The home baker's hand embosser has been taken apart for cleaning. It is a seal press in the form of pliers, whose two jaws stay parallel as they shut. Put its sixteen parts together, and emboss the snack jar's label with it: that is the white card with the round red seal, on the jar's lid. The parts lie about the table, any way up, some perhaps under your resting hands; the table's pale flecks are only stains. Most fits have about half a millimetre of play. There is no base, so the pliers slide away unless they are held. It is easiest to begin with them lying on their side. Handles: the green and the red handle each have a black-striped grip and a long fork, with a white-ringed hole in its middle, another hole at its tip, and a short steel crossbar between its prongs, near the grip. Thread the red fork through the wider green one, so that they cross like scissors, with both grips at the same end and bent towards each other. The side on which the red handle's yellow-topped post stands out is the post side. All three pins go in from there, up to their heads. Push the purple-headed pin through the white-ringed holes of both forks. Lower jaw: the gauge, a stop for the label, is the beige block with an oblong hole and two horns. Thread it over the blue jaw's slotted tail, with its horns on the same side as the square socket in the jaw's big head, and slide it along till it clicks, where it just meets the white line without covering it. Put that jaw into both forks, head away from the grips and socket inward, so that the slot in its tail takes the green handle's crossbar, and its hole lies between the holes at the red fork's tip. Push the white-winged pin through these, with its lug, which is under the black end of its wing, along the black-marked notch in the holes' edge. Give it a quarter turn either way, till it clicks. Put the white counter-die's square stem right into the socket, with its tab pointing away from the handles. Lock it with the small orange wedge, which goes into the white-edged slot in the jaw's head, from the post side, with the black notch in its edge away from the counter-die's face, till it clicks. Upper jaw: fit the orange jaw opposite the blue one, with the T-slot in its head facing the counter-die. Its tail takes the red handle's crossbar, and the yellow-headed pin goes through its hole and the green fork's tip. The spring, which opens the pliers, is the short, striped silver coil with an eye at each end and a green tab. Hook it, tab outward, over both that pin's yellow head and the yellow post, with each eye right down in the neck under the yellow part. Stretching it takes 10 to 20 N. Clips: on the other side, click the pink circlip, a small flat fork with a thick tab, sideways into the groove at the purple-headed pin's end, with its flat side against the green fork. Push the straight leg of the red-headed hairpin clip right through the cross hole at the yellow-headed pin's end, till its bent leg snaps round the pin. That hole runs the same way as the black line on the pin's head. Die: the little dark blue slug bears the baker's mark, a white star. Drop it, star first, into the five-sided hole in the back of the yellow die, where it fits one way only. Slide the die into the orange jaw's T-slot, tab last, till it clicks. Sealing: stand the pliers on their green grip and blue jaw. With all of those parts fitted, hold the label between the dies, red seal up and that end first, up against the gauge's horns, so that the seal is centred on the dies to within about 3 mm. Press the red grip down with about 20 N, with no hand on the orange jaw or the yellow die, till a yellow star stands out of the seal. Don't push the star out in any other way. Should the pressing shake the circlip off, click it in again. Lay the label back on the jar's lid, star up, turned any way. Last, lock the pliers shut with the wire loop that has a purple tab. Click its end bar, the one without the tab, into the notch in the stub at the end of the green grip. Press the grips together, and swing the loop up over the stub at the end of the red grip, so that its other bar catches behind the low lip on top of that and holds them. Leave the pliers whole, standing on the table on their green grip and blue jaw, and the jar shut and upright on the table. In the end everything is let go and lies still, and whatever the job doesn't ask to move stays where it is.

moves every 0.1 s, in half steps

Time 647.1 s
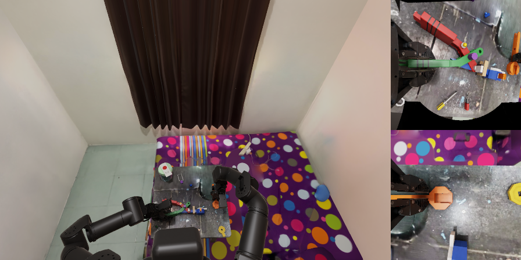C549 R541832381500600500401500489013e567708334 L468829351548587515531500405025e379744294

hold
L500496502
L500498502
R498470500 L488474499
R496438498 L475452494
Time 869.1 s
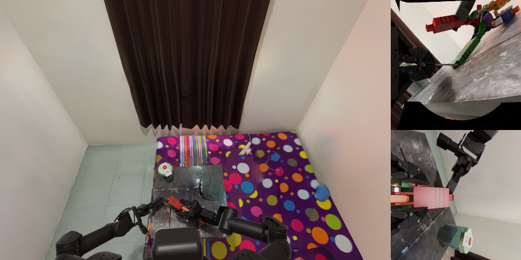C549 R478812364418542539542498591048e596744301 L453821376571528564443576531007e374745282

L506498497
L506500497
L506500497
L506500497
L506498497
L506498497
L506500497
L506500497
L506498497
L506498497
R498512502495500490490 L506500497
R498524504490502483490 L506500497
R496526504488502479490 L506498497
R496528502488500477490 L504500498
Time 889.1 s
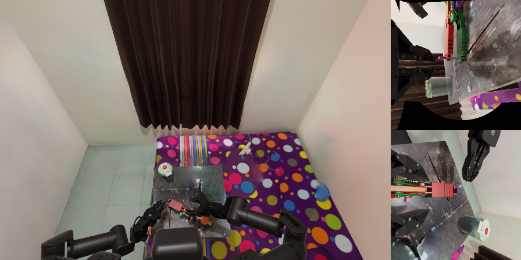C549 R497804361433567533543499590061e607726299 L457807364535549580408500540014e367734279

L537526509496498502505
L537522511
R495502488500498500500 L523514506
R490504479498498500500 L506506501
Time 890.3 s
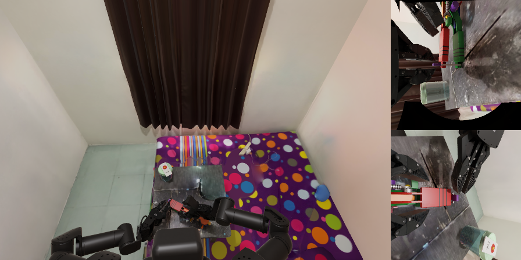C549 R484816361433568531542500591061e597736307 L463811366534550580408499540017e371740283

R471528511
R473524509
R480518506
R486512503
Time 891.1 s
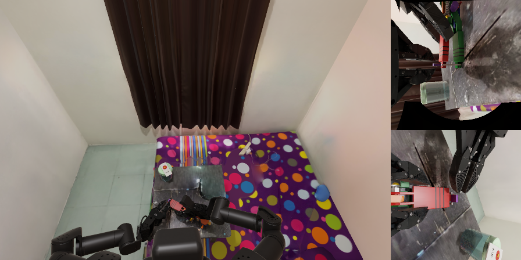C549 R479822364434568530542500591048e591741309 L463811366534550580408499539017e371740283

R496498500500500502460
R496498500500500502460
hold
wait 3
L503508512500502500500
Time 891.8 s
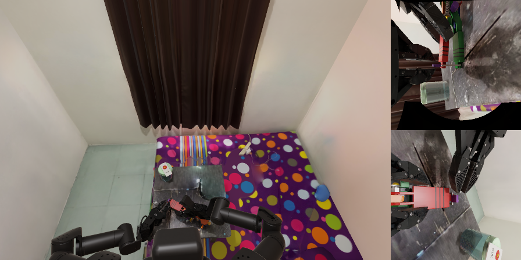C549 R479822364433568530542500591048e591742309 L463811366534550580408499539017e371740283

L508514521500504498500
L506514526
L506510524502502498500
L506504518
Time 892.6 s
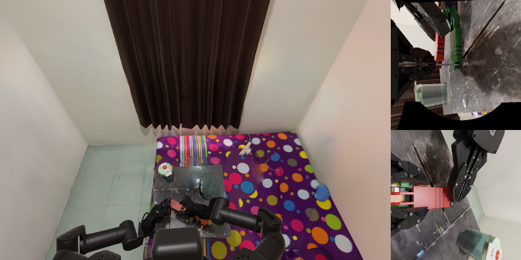C549 R479822364433568530542500591048e591742309 L465815371537550578409501542007e374742286

L500498502500500500495
L500498502502500500495
L500498502500500500495
hold
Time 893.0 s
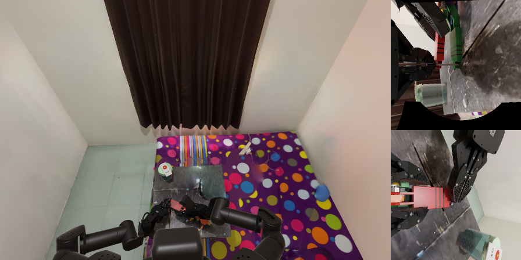C549 R479822364433568530542500591048e591742309 L465815371537550579409500542007e374742286

hold
hold
hold
L500498500497500490495
L502498500494500482495
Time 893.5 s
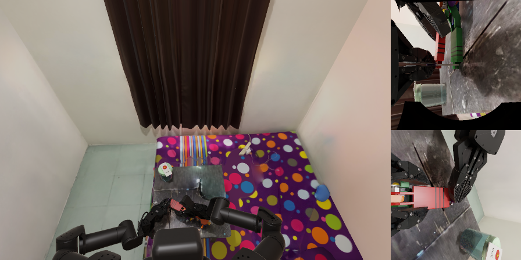C549 R479822364433568531542500591048e591742309 L464815371539550578409505542007e373742285

L500500500495500488495
hold
L504498498
L506498497
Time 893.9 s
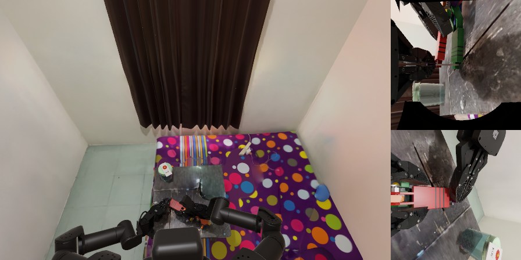C549 R479822364433568531542500591048e591742309 L464815371540550577409508541007e373742285

L506498497
L506498497
L506498497
L506498497
L504498498
L504500498
L504500498
L504498498
L504498498
L508498495
L512498495
L512498495
L510498495
L510498495
L510498495
L510498495
L510498495
L510498495
L508498497
L508498497
L508498497
L508498497
L508498497
L508498497
L512498495
L515498493
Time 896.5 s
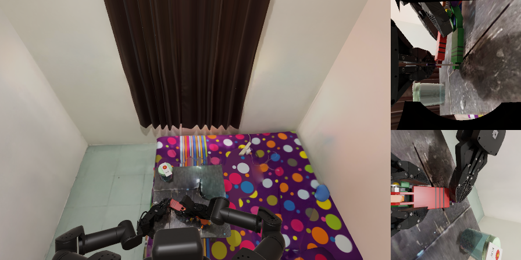C549 R479822364433568531542500591048e591742309 L464815371539550577409508541006e373742285

L515498493
L513498493
L513498493
L513498493
L513498493
L513498493
L513498493
L513498493
L513498493
L513498493
L513498493
L513498493
L513498493
L508498495
L502500498
L500500500
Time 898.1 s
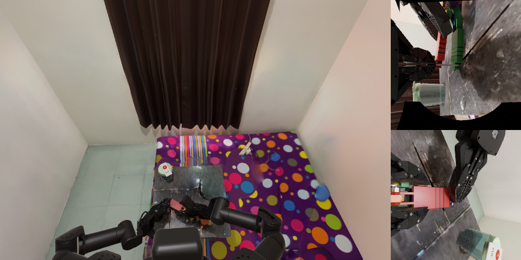C549 R479822364433568531542500591048e591742309 L464815371539550577409508541007e373742285

hold
hold
hold
hold
R500500500500500500515 L502500498500500500514
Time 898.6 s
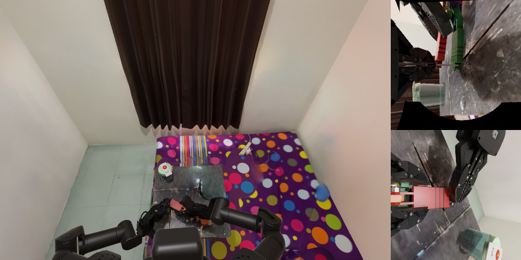C549 R479822364433568531542500591048e591742309 L464815371540549577409508542007e373742285

R500500500500500500515 L502500498500500500511
R500500500500500500513 L500500500500500500508
R506504501500500498506 L490504503
R506504501 L488504503
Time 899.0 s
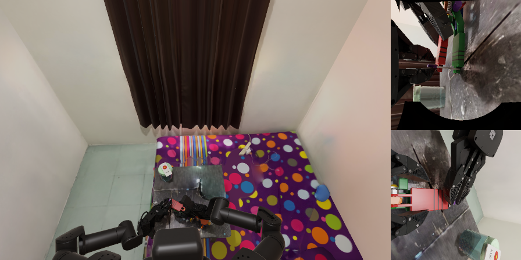C549 R478822363433567530541501591061e591742309 L466814371541549577410509543016e373742285

R506502501 L488504505
R506502503 L488504505
R506502503 L490504503
R522486496 L478490484
R539470488 L469474465
R547460490 L458468460
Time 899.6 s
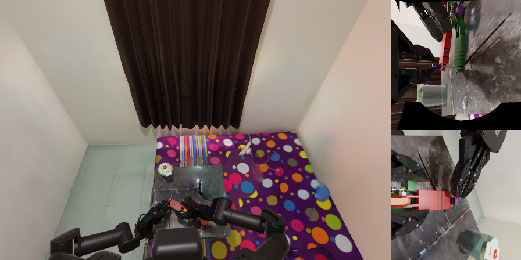C549 R482818361433568529541501591061e595739307 L463810366541549577410509543016e370738281

R548456494 L454468464
R554450499 L436468480
R561446504 L423466493
R561442508 L444480503
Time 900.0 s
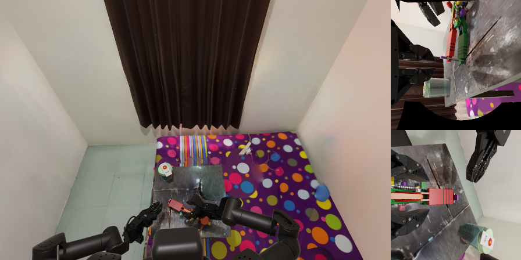C549 R492808359433568529541501591061e604731302 L452804361541550576410509543016e363728274

R561442508 L477490508
R539464508 L492498505
R517488508 L490500505
L492500505
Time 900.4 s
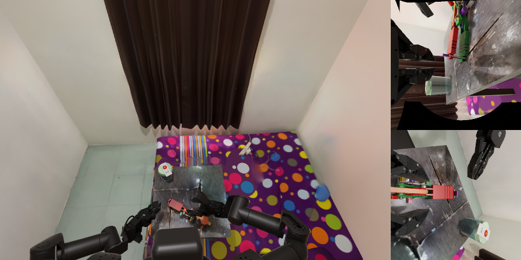C549 R498802360433568530541501591061e608726298 L451803362541549577410509542016e363727274

R504500504 L492500505
R504500504 L492500505
R502500504 L492500505
R502500504 L492500505
R502500504 L492500503
R502500504 L494500503
R502500504
hold
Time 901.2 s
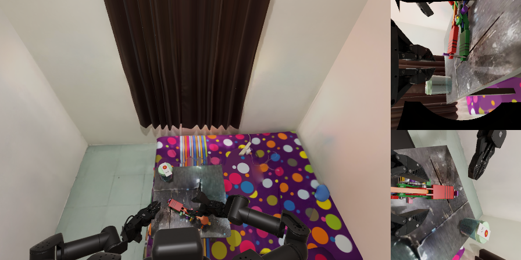C549 R498802360433568530541501591061e608726298 L451803362541549577410509542016e363727274

hold
hold
hold
hold
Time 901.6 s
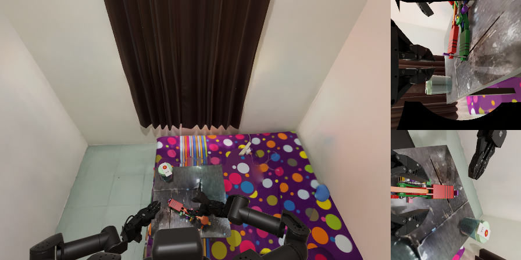C549 R498802360433568530541501591061e608726298 L451803362541549577410509542016e363727274

hold
hold
hold
hold
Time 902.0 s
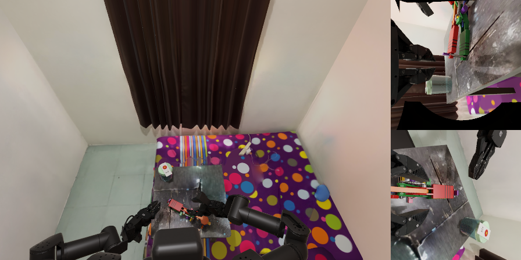C549 R498802360433568530541501591061e608726298 L451803362541549577410509542016e363727274

hold
hold
hold
hold
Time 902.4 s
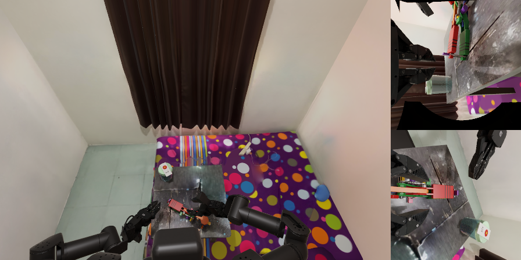C549 R498802360433568530541501591061e608726298 L451803362541549577410509542016e363727274

done
